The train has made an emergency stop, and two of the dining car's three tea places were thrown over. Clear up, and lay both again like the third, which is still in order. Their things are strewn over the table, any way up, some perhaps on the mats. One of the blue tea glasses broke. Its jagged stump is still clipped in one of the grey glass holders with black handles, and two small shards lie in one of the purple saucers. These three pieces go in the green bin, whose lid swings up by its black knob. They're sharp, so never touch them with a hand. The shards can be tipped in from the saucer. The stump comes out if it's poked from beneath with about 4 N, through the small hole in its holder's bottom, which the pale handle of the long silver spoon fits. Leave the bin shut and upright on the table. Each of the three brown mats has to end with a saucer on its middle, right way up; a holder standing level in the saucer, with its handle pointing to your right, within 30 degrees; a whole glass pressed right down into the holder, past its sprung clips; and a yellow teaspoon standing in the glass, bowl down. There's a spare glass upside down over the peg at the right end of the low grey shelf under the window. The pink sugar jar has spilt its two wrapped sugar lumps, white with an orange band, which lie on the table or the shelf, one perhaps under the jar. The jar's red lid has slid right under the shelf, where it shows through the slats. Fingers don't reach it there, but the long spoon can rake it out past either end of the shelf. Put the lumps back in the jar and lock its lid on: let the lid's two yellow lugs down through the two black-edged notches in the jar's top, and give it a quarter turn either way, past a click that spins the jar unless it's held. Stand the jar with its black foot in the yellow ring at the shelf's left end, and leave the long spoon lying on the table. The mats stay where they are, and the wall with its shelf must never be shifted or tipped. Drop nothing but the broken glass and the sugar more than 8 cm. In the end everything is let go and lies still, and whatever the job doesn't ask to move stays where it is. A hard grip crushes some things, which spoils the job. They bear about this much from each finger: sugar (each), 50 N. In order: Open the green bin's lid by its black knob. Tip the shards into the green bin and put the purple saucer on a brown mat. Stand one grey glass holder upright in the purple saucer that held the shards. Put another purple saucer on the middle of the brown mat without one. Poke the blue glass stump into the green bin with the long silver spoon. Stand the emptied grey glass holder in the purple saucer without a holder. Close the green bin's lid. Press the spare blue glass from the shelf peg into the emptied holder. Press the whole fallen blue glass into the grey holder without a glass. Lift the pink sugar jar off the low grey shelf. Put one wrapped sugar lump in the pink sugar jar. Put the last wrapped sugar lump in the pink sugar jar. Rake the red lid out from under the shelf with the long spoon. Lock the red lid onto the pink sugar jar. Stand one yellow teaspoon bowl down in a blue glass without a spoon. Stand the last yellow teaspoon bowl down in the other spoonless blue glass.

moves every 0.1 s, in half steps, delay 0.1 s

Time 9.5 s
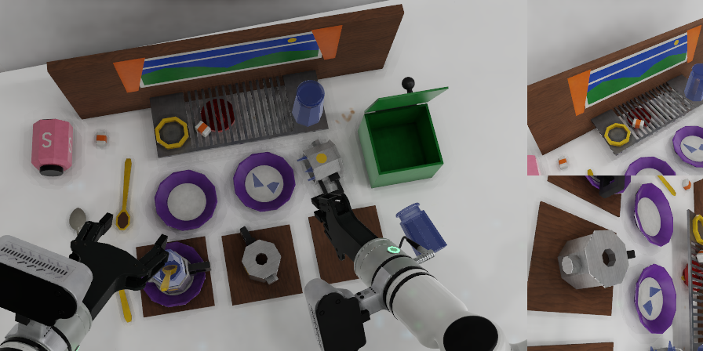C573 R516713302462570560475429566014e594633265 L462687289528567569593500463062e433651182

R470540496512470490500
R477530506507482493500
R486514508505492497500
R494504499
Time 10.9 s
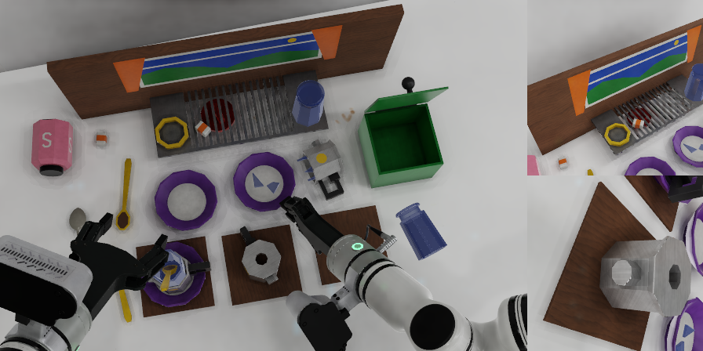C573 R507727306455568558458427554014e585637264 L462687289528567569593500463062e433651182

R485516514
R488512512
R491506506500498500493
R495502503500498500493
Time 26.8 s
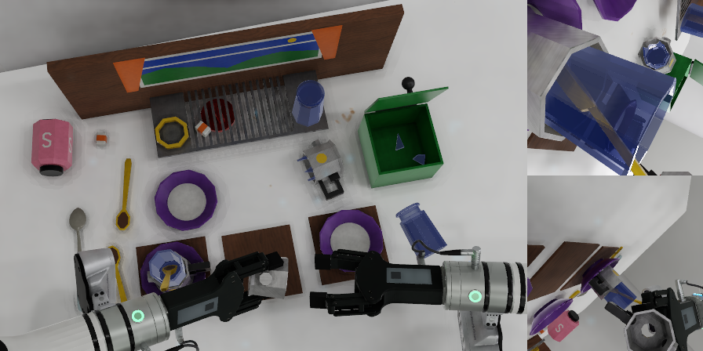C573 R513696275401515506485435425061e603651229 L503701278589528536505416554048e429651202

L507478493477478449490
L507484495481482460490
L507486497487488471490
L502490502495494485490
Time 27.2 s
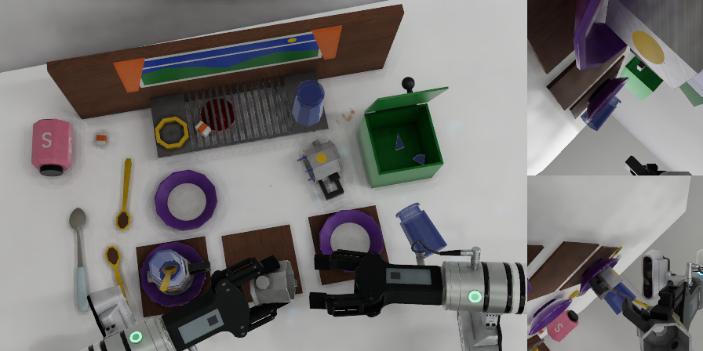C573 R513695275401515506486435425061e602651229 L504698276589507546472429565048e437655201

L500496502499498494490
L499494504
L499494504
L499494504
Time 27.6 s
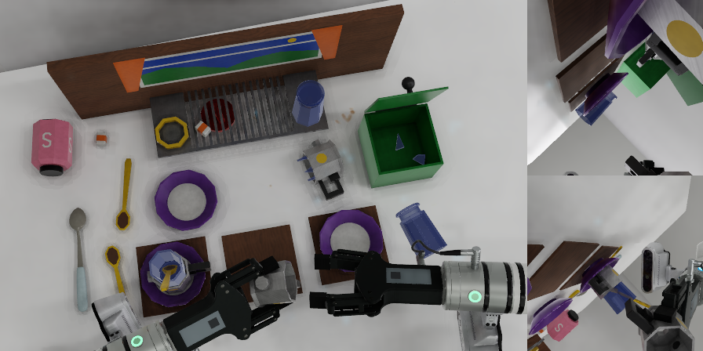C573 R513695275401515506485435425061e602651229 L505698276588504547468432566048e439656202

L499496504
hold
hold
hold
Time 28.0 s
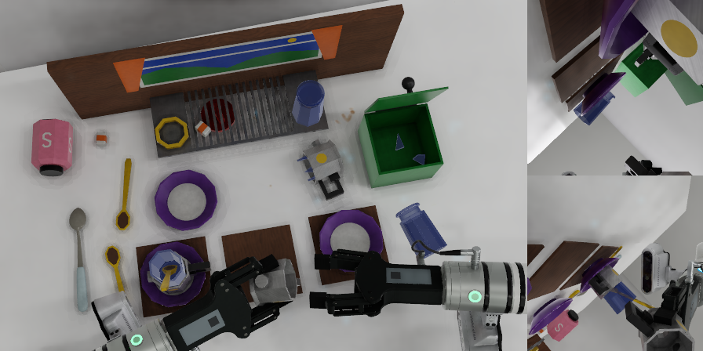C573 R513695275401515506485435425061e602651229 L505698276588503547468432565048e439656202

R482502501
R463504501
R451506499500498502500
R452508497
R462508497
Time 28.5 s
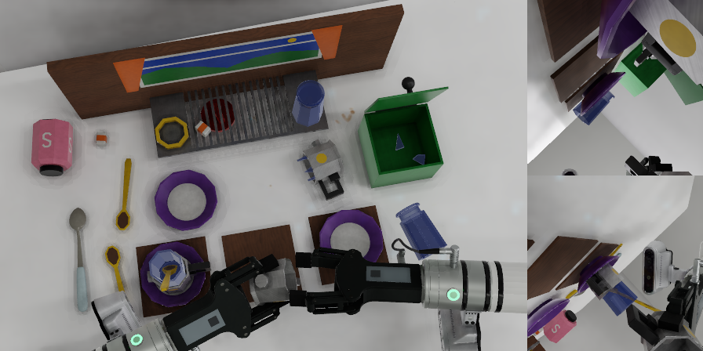C573 R506696276401514506486435425061e599652230 L505697277588503547468432565048e439656202

R472506497
R486504499500500502460
R494502499500500502460
R500500500500500500460
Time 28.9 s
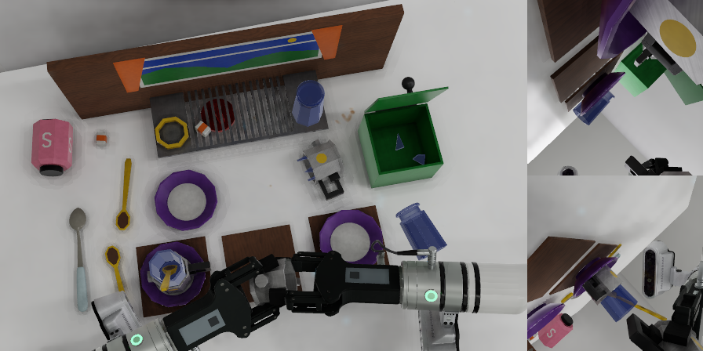C573 R502697275401514506487435425049e596653231 L505698277588503547468432565048e439656202

R500500500500500500460
R500500500500500500460
R500500500500500500460
hold
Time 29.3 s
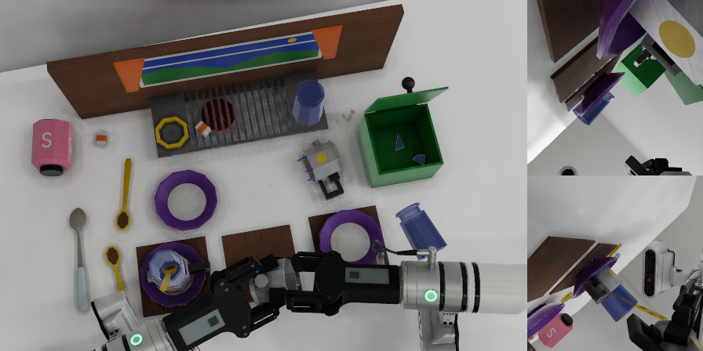C573 R502697275401513506487435425048e595653231 L504697277588503547468432565048e439656202

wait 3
L500500500500500500514
L500500500500500500511
L500500500500500500509
hold
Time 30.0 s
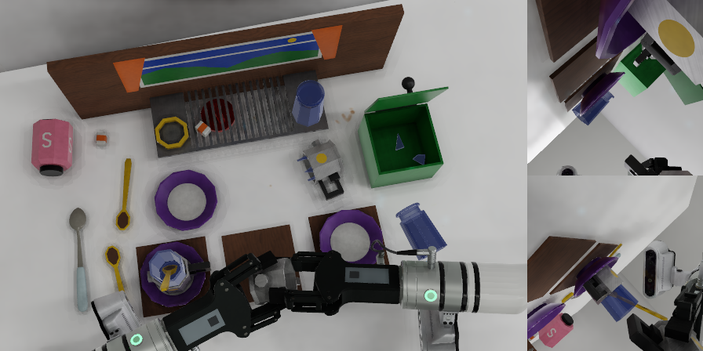C573 R502697276401514506487435425048e596653231 L505697277588503547467432565058e438656202

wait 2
R506502503500500488490 L485500491
R513506508502500478490 L470498484
R529514518509500463490 L448502476
R538522523509498453490 L436502470
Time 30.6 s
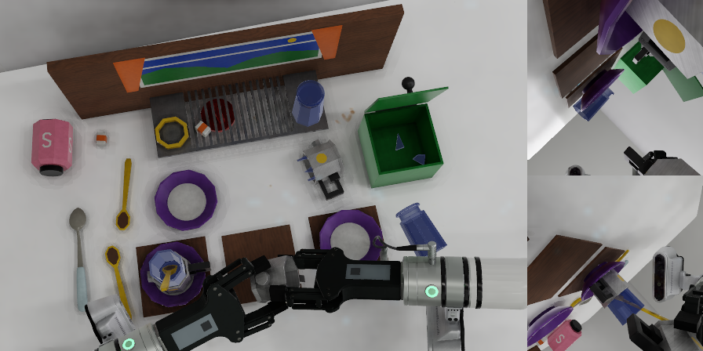C573 R503698277403525506480437425048e601651230 L501696274588502547467432565058e437655201

R545518531513498450490 L424480480500500510500
R546518535514498448490 L416456490503500517500
R546514535514496448490 L411446510510502534500
R548512537516494448490 L414448525511504549500
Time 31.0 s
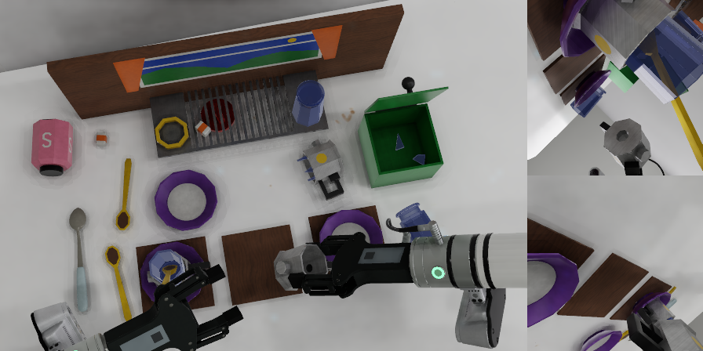C573 R511703281418557507459450423048e613640239 L488690272588508546473428565058e428649195

R548512539516494446490 L415464539517506560460
R546512539514494446490 L417490543516506564460
R544516539514492448490 L420524548516506564468
R542522536514492448490 L426546549517508562487e460450529
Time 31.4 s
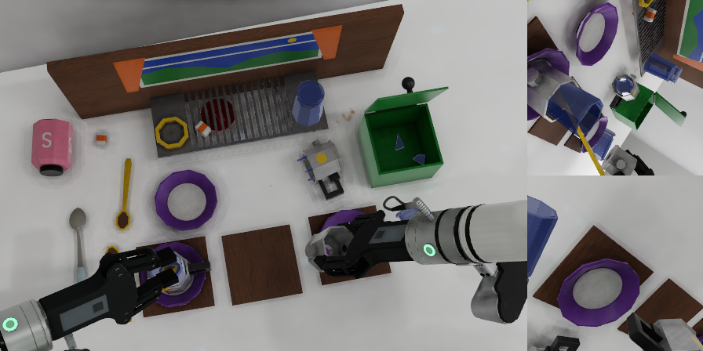C573 R521706288446583510446474420048e613627256 L472684280581538545507418557022e414638192

R533534529511494453490 L437572543514506554500e477472534
R524542525507496461490e427488552 L443582544514506547500
R516544513505498472490e445496532 L454596538509504538500
R504534511505496485490 L466596540508502532500
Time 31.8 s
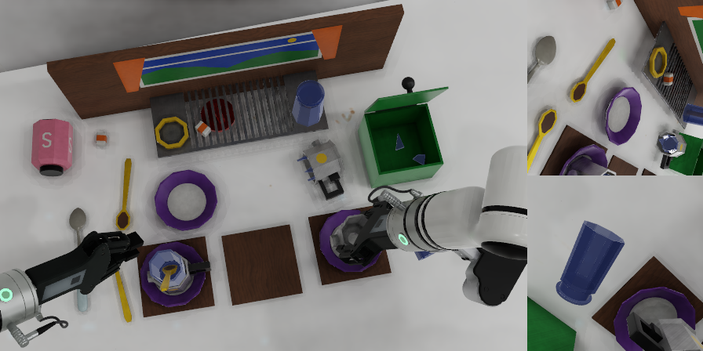C573 R529714293474596514443497418048e601624268 L459700288565561546540422548013e411633199

R499520504501498494490 L484592534506502521500
R497506504 L496580534506502513500
L507558526
L516540521
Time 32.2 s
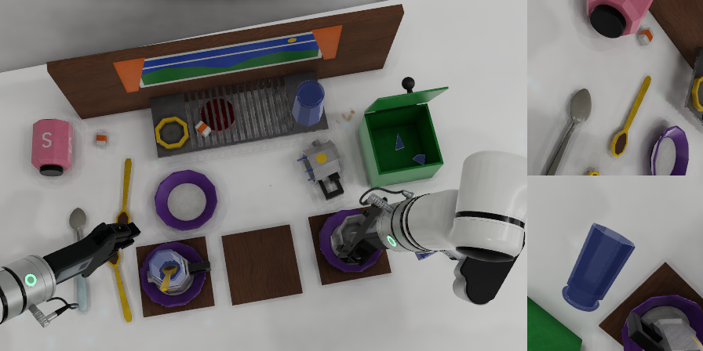C573 R529718294479597514444500417048e597624269 L456717295556568548551426544013e415639206

L510520512
L503506505
hold
hold
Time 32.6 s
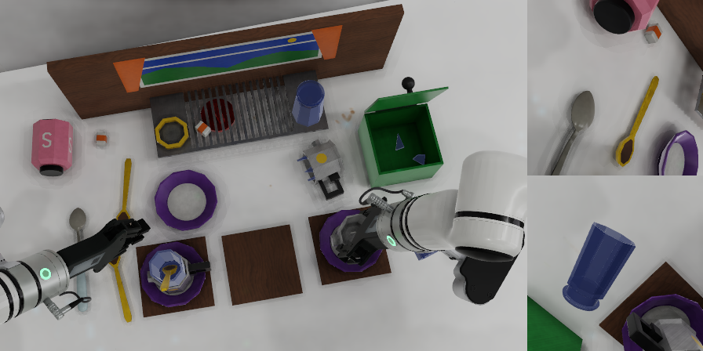C573 R529718294479597515444500417048e597625269 L458721297556568548551426544013e418641209

hold
R498514502
R498528502499500504490
R500532498
R503528496
R498516498498500500514
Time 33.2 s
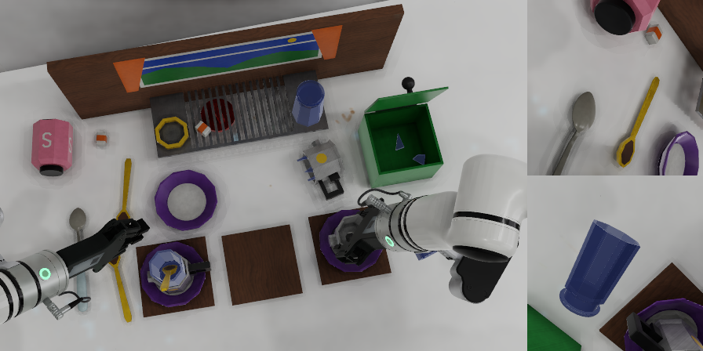C573 R528722294477596515444499417048e596627268 L458721297556568548551426544013e418641209

R500506498498500500510
R500500498500500500508
hold
hold
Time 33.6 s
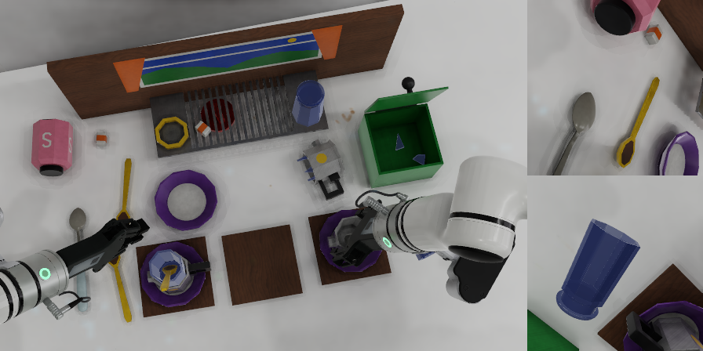C573 R528723294477596514444499417057e596627268 L457721297556568548551426544013e418641209

R504502499
R504502499
hold
hold
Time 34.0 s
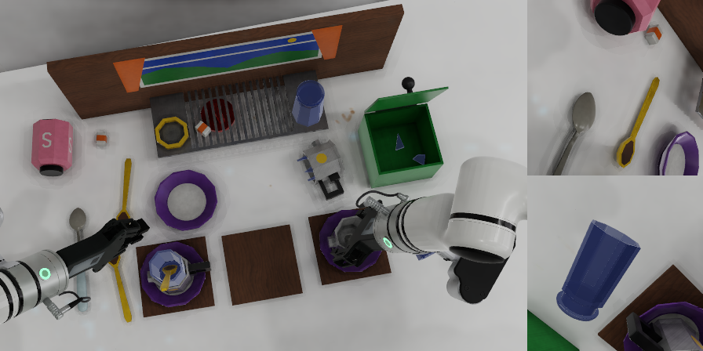C573 R528724294477596514444499417057e596627268 L457721297556568548551426544013e418641209

hold
R502488498 L509510508
R503476496 L516518513
R502464500 L527526517
R502458500 L529532520
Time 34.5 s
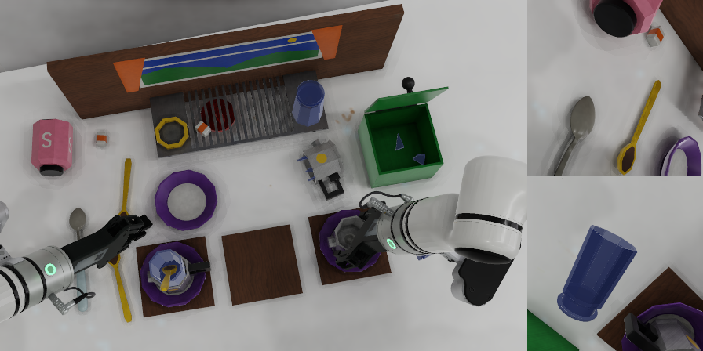C573 R529721293477596514444499417057e597626268 L459723299555568549551426544013e420642211

R504462503 L529528518
R504470503 L527522517
R500482502 L522516514
R498492502 L519512510
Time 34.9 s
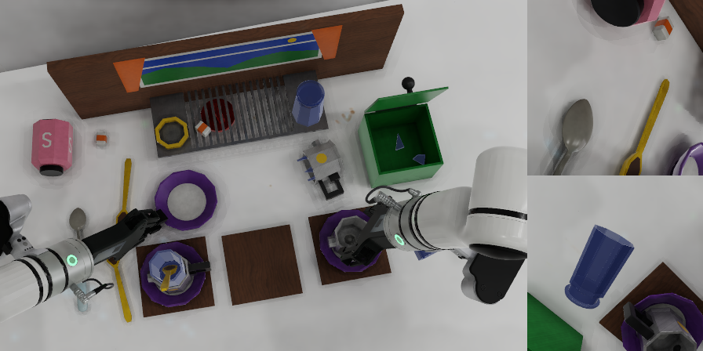C573 R530714293477596514444499417057e599622269 L463729302555568548552427544013e425644217

L511506504500500500493
L508504501498500500493
L504504501
L504504499
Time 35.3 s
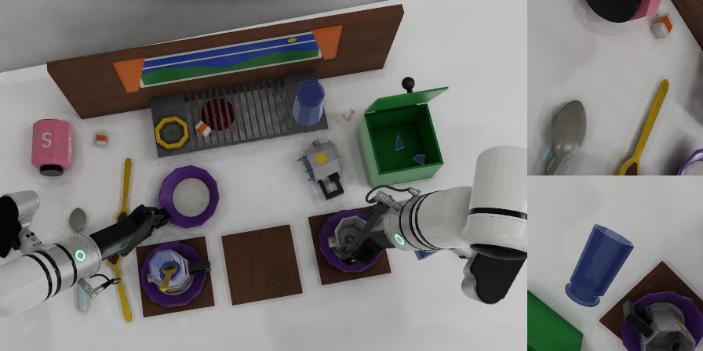C573 R530714293477596514444499417057e599622270 L464730304555568548552427544004e426645218

L507502497500502500496
L507500497
L504500499
L504502499
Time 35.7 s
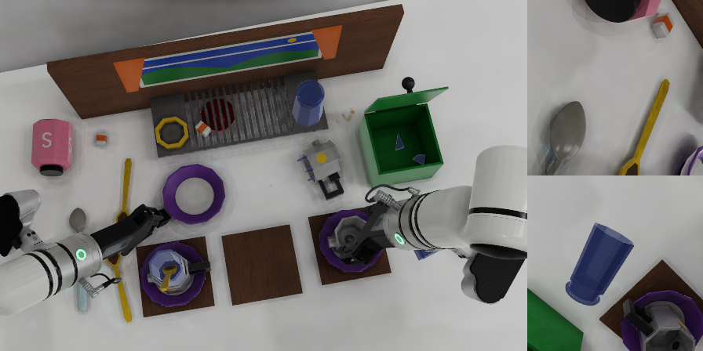C573 R530714293477596514444499417057e599622270 L464730304555568548552427544000e426645219

L503502496
L502500498
hold
hold
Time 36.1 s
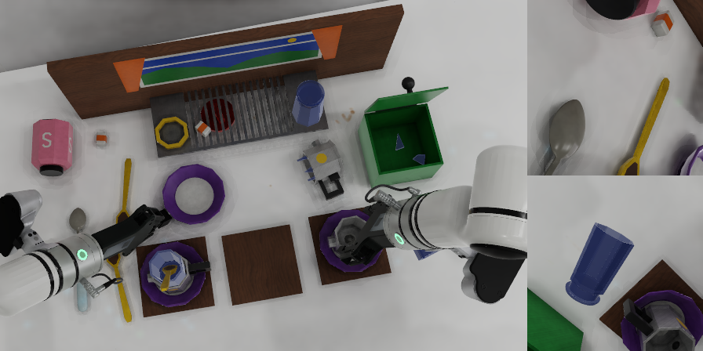C573 R530714293477596514444499417057e599622270 L465730304556568548552427544000e427645219

hold
L500498500500500500514
L500496500500500500513
L498496500500498500510
hold
L496500501
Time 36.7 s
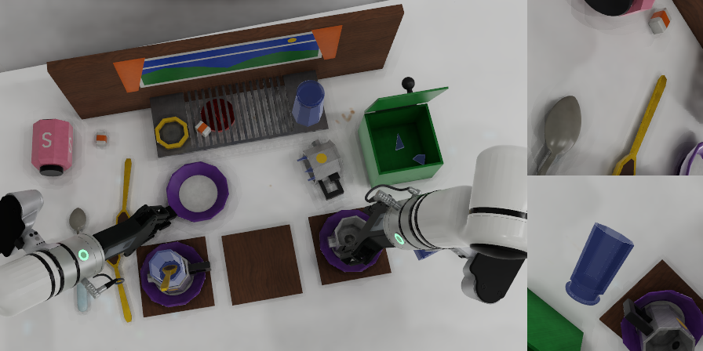C573 R530714293477596514444499417057e599622270 L466729303556568548552427544012e426645218

hold
L489492494
L482482488
L473474481
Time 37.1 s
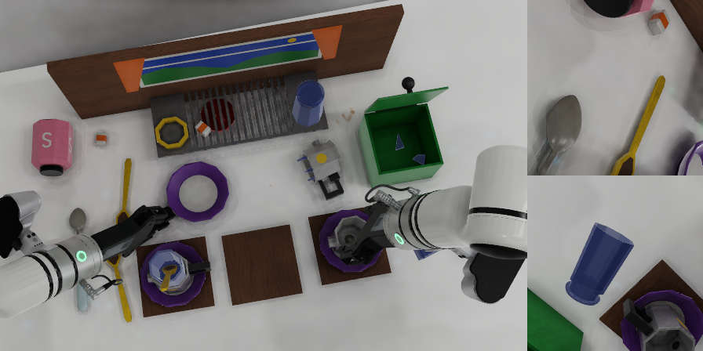C573 R530714293477596514444499417057e599622270 L465728303556568548551426544012e425645217

L470468474
L474474477
L477482481
L490492490
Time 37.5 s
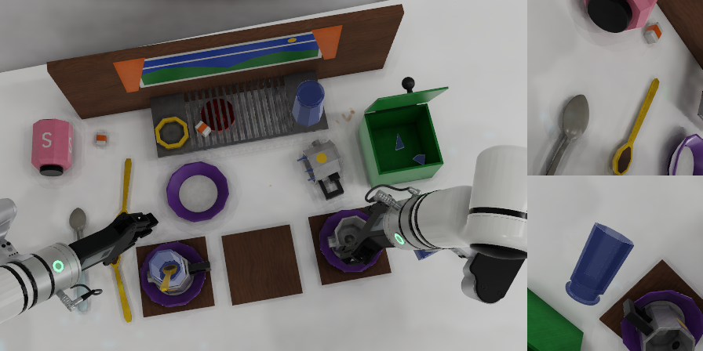C573 R530714293477596514444499417057e599622270 L460723299555568548552427544012e420642212

L494498497
hold
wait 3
L510506510
L523516519
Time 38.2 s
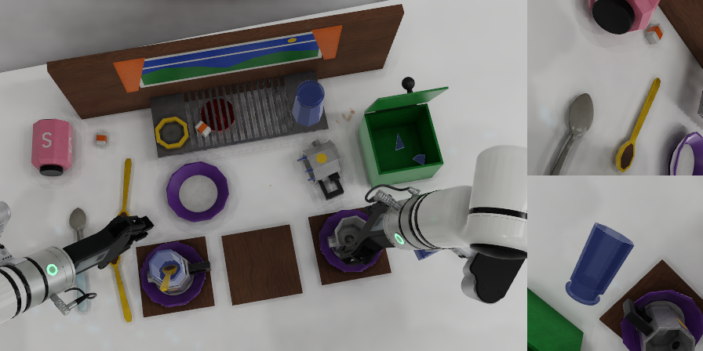C573 R530714293477596514444499417057e599622270 L459722298555568548552427545012e419642211

L536522525
L540526528
L538522527
L534518523
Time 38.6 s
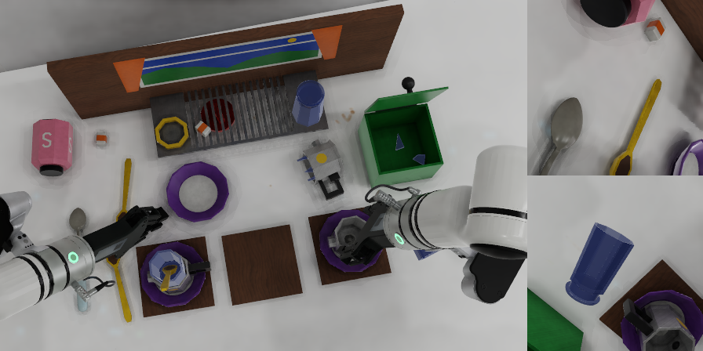C573 R530714293477596514444499417057e599622270 L464727303555568548552427545012e424644216

L525516517
L520512514
L514506511500502498494
L509502506500502498494
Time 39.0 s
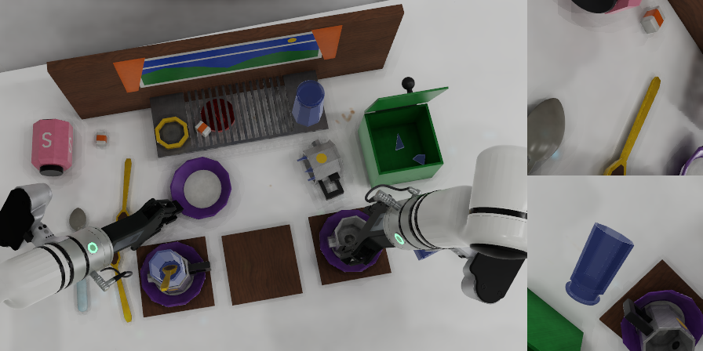C573 R530714293477596514444499417057e599622270 L468730306555568548552427544011e427645220

L508500501
L508500501
L506500501500500500496
L504500501
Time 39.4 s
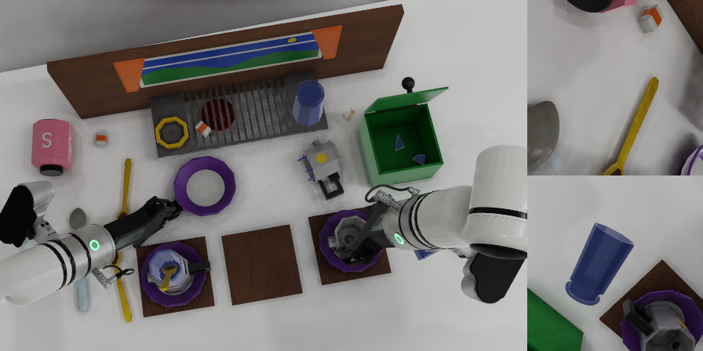C573 R530714293477596514444499417057e599622270 L469730307556568548552427544002e428645222

hold
hold
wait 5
L500498500500500500514
L500496500500500500513
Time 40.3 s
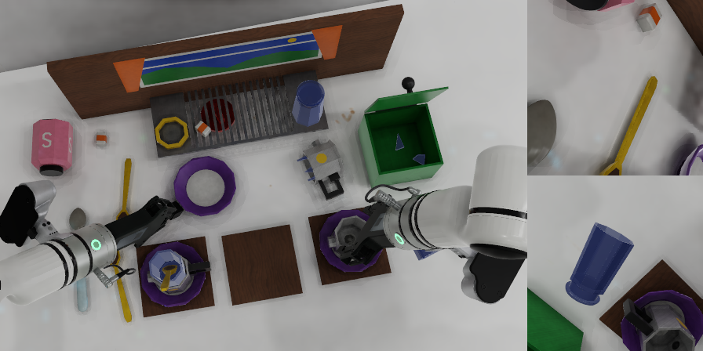C573 R530714293477596514444499417057e599622270 L469730307556568548552427544001e428645222

L500498500500500500510
hold
hold
hold
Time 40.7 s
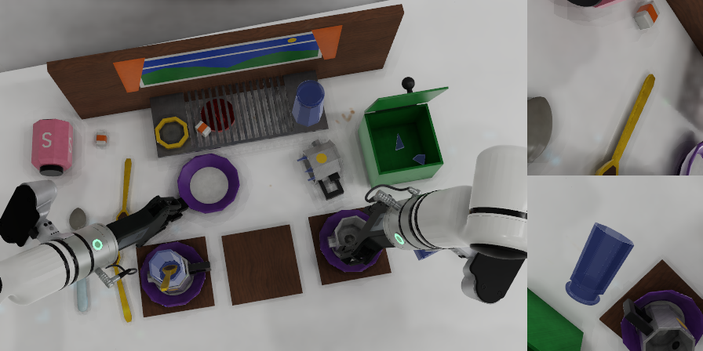C573 R530714293477596514444499417057e599622270 L470730307556568548552426544012e428645221

L489490494
L482482488
L473474481
L470468474
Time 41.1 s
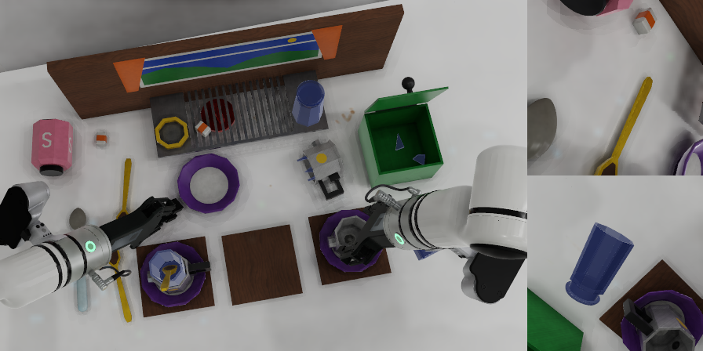C573 R530714293477596514444499417057e599622270 L467727305556568548551426544012e426644219

L474472477
L479480482
L490490490
L495498495
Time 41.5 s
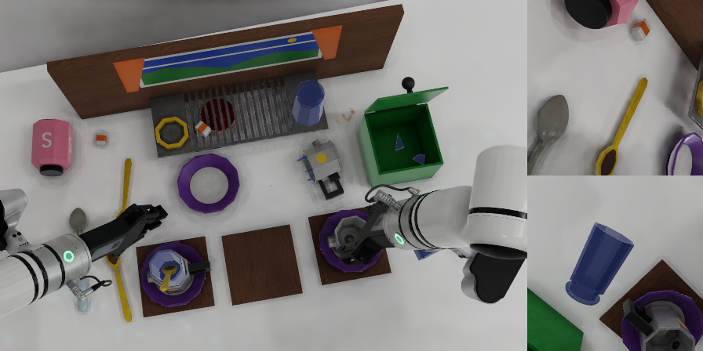C573 R530714293477596514444499417057e599622270 L463722302556568548552426544012e421642214

hold
hold
L513504508500500500505
L525510519500500500505
L534512525
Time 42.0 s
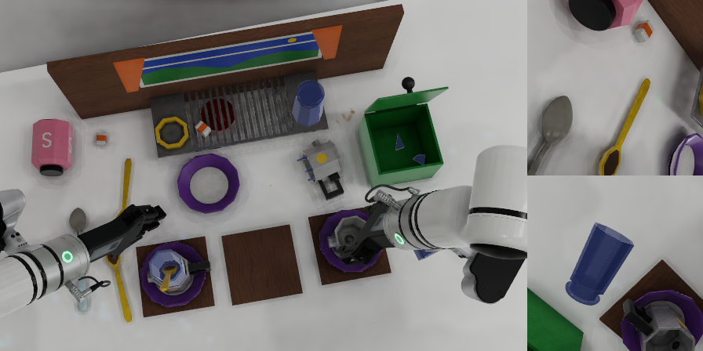C573 R530714293477596514444499417057e599622270 L463723302555568548552427544015e421642215

L536512525
L530512522
L527510519
L520510514
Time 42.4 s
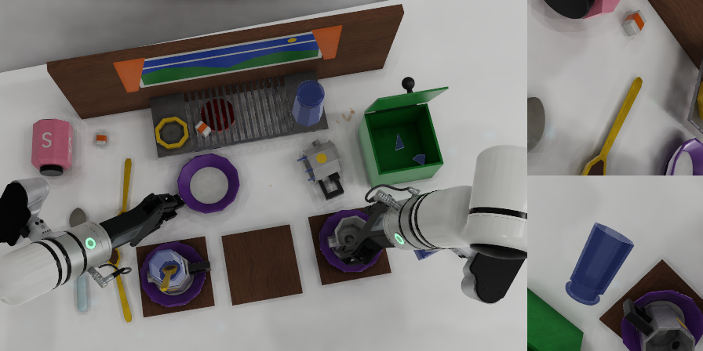C573 R530714293477596514444499417057e599622270 L469725307555568548552427545017e425644219

L518512512
L514510511
L514506511
L512506510
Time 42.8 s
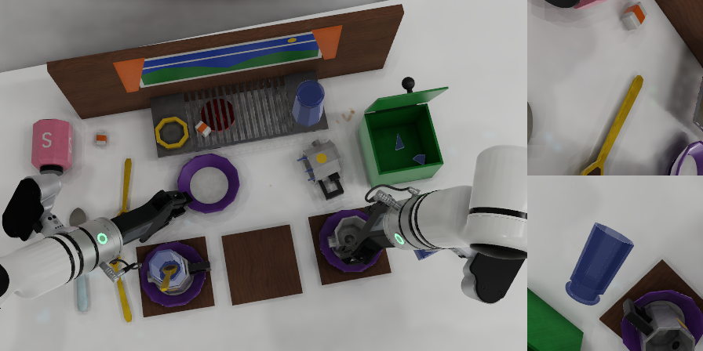C573 R530714293477596514444499417057e599622270 L471728308555568548552427544017e428645222

L512506510
L509502508
L507498505
L504496503
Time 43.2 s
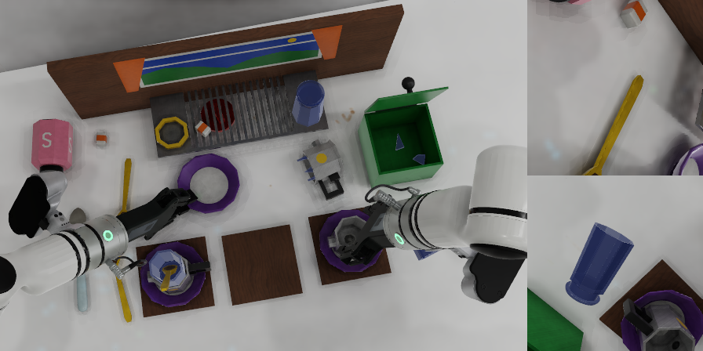C573 R530714293477596514444499417057e599622270 L472729309555568548552427544017e430645224

L504496503
L504498503
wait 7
L500504500500500500493
L500508500500500500493
